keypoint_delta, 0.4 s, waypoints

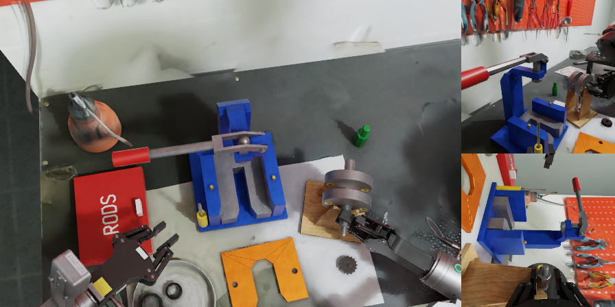R 181 792 198, -84 -1 54, 1 -100 -1, 22. L -100 776 169, 70 24 67, 69 -1 -72, 21. Camera 918, 0 93 36, 100 0 0

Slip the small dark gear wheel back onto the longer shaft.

R500502500501526500500482501 L500500500503500497497500503
